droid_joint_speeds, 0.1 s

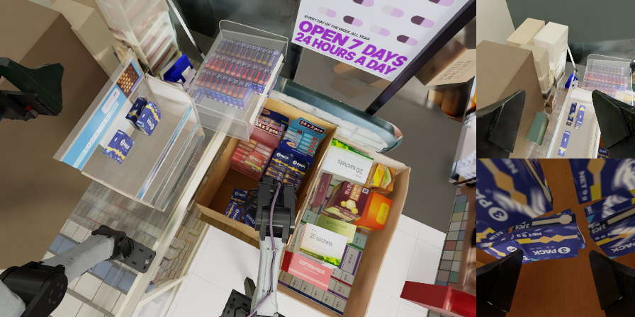R joints 20 159 74 -7 -1 46, 287 -100 56, -4 0 -100, -45 -89 1, 87. L joints 17 71 125 -59 -3 0, 256 315 875, 94 33 -8, 34 -94 0, 87. Camera 159 -87 1228, 27 13 -95, 43 -90 0

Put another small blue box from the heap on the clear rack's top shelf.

[0.01, 0.00, 0.00, 0.00, 0.00, 0.00, 0.00, 0.00, 0.00, 0.00, 0.00, 0.00, 0.00, 0.00]
